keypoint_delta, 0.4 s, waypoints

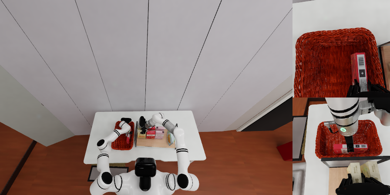R -15 1149 498, -41 91 3, 4 -1 100, 24. L -145 1261 519, 2 98 21, 100 0 -7, 20. Camera 1344, 2 78 62, 100 -3 0

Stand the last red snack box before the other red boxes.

R503481500500500492501500507 L498482498495500499504500499
